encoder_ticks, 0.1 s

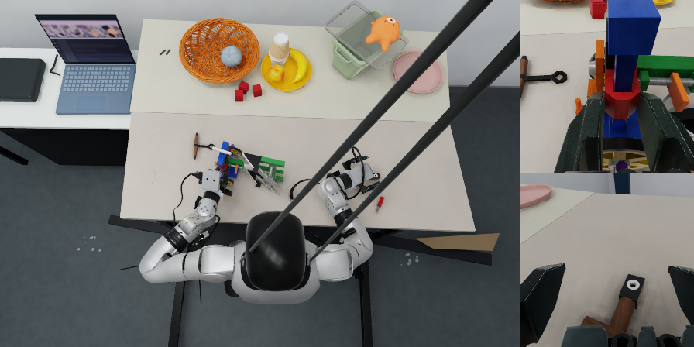R joints -23 -36 26 0 51 -10 -91, 301 -321 60, 42 -87 -25, -91 -41 -11, 81. L joints 2 68 -14 -43 -68 14 32, 287 153 83, 91 -22 -35, -22 -97 6, 22. Camera -37 39 1046, 31 0 -95, 1 -100 1
1784,1633,2347,2053,2631,1929,1013,81,2070,2823,1894,1563,1273,2213,2409,22

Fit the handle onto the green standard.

1670,1857,2044,2216,2502,2128,1004,82,2070,2823,1894,1563,1273,2213,2409,0
